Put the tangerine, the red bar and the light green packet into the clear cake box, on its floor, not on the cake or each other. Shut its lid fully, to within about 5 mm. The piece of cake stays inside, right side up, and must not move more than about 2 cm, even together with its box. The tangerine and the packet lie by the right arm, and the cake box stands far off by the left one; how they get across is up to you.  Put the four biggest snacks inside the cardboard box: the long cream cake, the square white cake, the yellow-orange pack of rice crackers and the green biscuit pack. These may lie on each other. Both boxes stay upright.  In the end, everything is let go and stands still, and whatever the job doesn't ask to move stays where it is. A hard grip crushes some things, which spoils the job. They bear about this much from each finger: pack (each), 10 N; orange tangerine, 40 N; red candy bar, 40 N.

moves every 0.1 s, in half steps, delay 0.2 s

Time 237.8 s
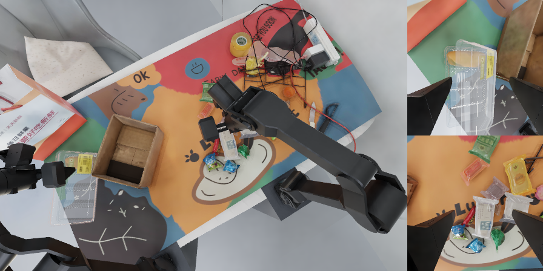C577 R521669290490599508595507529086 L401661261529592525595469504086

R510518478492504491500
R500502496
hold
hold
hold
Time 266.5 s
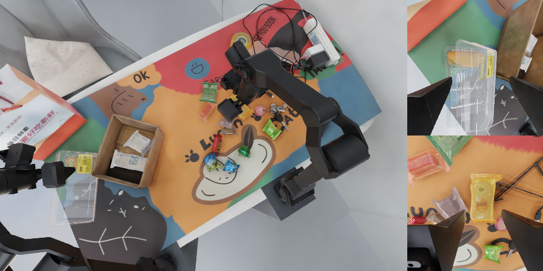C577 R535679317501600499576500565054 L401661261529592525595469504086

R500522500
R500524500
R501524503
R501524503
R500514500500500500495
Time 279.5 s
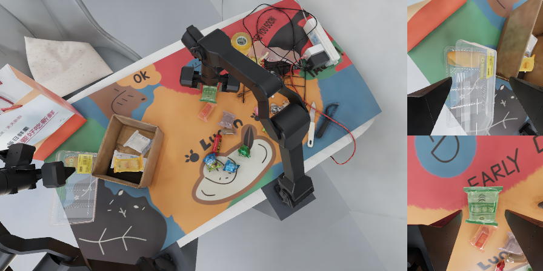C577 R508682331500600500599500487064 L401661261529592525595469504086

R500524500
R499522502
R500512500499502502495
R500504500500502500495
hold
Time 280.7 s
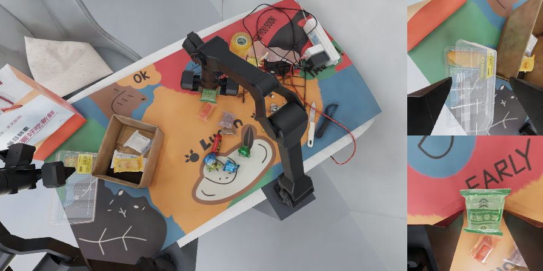C577 R508687332499600499599501486057 L401661261529592525595469504086

R500502500498500499496
R500500500500500500495
R500500500500500500495
R498500499500500500495
R499498502500500500495
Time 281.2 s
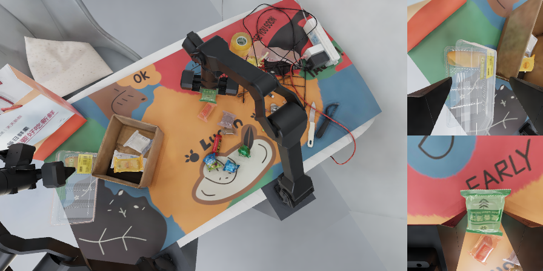C577 R508687331499600499599501486046 L401661261529592525595469504086

R502500501500500500495
R500500500500500500495
R501500498500500500495
R500500500500500500508
R500492500
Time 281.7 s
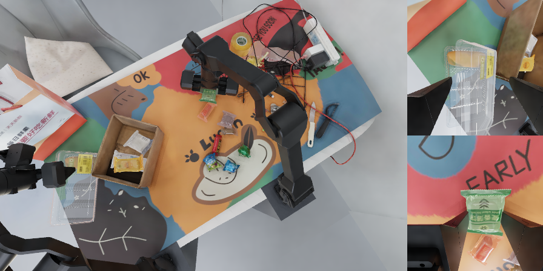C577 R508687331499600499599500486043 L401661261529592525595469504086

R500482500
R500478500
R500476500
R500476500
R501478498
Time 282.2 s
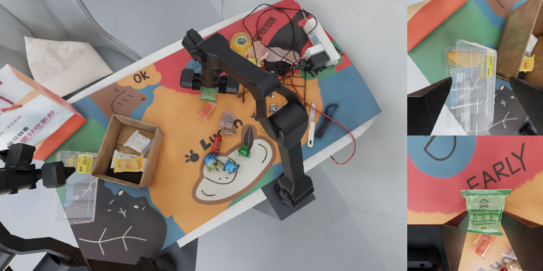C577 R508683331499600499599500486043 L401661261529592525595469504086

R500476500
R500476500
R500476500
R500478500
R500486500
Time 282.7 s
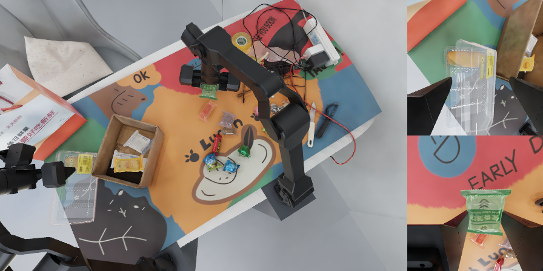C577 R508678331500600499599500486043 L401661261529592525595469504086

R500494500
hold
hold
R484494496501492503500
R444474485508470507500
R392450464516442512500
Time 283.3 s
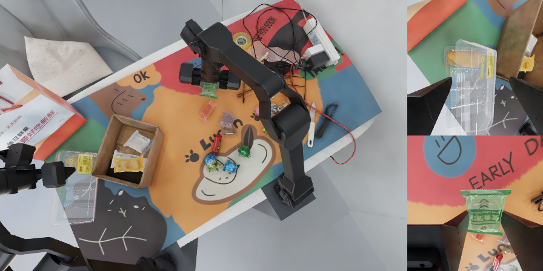C577 R507675332499600499599501486043 L401661261529592525595469504086

R352428437526418515500
R335414409529408518500
R340408389530406519500
R362412383529414518500
R396426395523432516500
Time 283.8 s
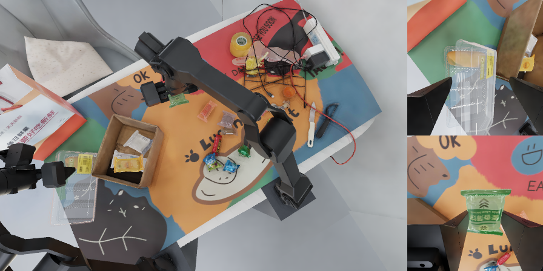C577 R473658314481597512584510553043 L401661261529592525595469504086

R438454431515458511500
R477482471505482503500
R497496496
hold
hold
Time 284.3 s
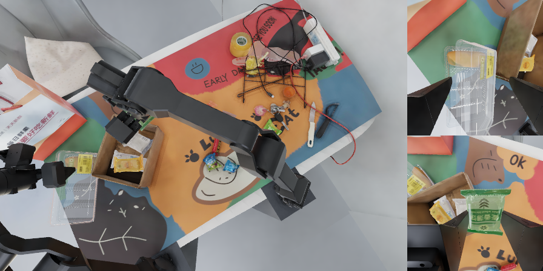C577 R458648300469594514561509579043 L401661261529592525595469504086

hold
R484516479502486497500
R453544432508454491500
R430570392513428485500
R442562399511436485500
R475530454506470494500
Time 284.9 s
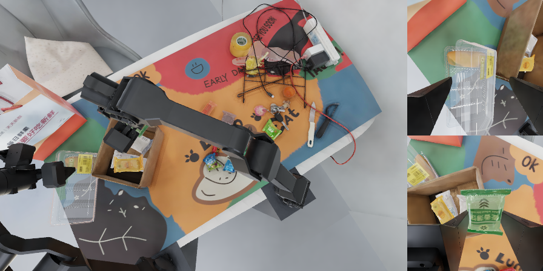C577 R451656288471595509537502593043 L401661261529592525595469504086

R495504493
R500498504
hold
hold
hold
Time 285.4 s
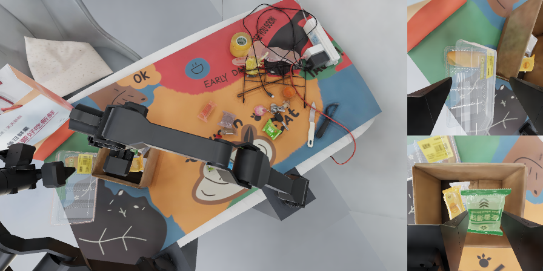C577 R448659282472596508524499597043 L401661261529592525595469504086

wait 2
R501510503499500497500
R504518505498500495500
R504522505498500495500
R503522504498500495500
R503524504498500495500
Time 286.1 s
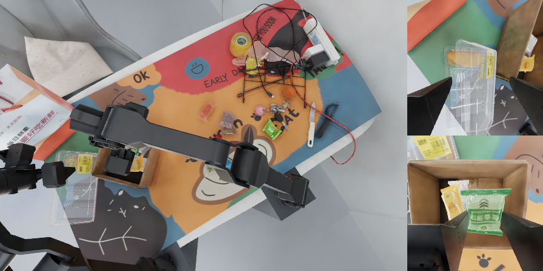C577 R448662283475597507525499597043 L401661261529592525595469504086

R503524506498498495500
R503522506498498495500
R502524505498500495500
R503524504499500493500
R503522504498500495500
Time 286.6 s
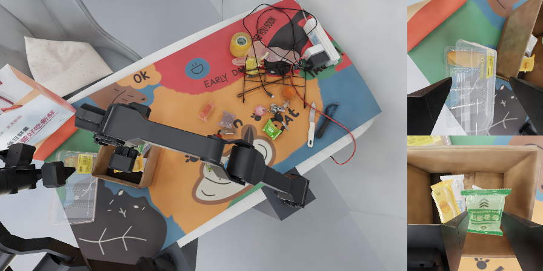C577 R449668285480598506524499597043 L401661261529592525595469504086

R503512504
R503512504499500497500
R501516503500498496500
R501514503
R502508501499500497514
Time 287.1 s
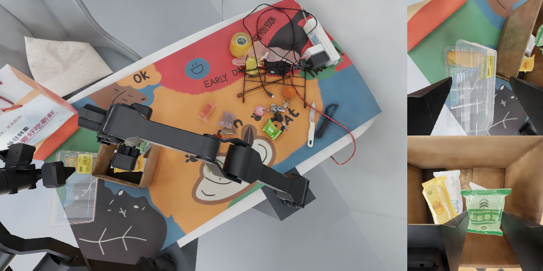C577 R450672285483598505524500597043 L401661261529592525595469504086

R500502500500500500508
R497498501500500500507
R500500500
R500500500500500500505
hold
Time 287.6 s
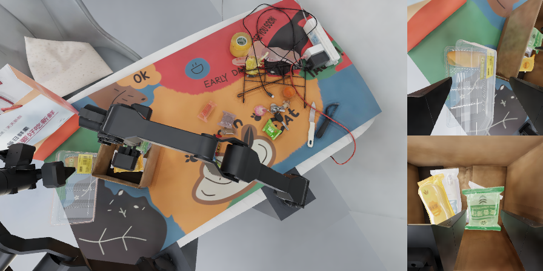C577 R450673286485599504524500597058 L401661261529592525595469504086

R501488498
R503478499501500503500
R505474498502500505500
R505476496
R504476497
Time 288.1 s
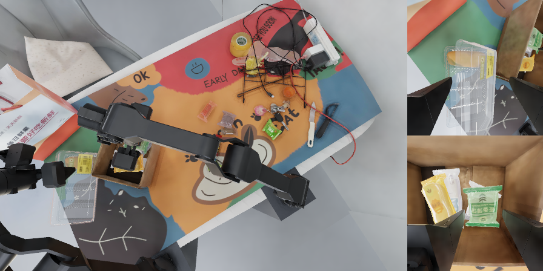C577 R451670285483598505524499597057 L401661261529592525595469504086

R504476500501500503500
R503486499
hold
hold
hold
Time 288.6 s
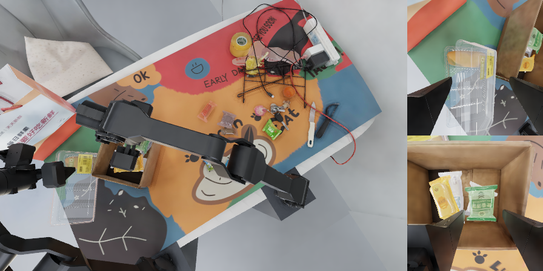C577 R451666285481598505524499597057 L401661261529592525595469504086

R515484497
R546454492502500501500
R556446490
R532470495
R508494498
hold
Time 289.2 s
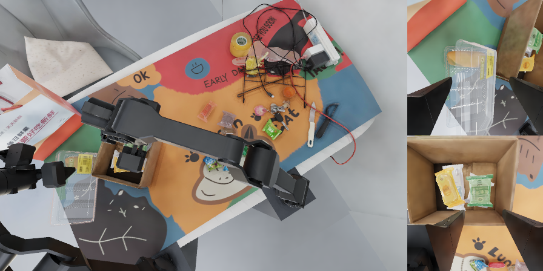C577 R459658284480598506524499597057 L401661261529592525595469504086

hold
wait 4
R505500507
R523500524500504500500
R549500548499508497500
R576500568501512494500
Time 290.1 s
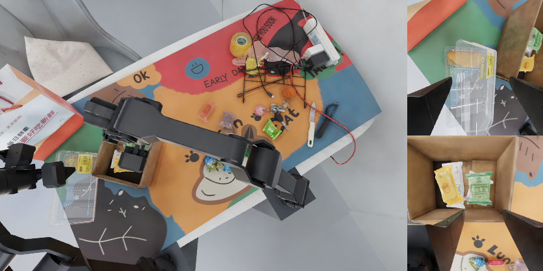C577 R461658286481598506525499597057 L401661261529592525595469504086

R602504580499516493500
R625508584500520491500
R646510580499520490500
R661516568499522490500
R673520552496524491500
